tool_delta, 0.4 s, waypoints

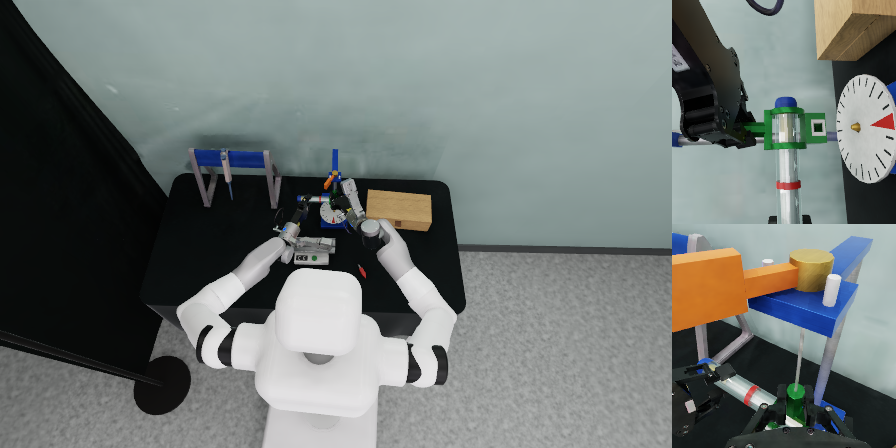R 10 1137 772, -46 31 83, 88 0 48, 16. L -88 1180 773, 38 10 92, -1 99 -11, 24. Camera 1333, 1 87 49, 100 -1 0

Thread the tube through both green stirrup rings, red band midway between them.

R500500500500500500486 L513500504500500500481
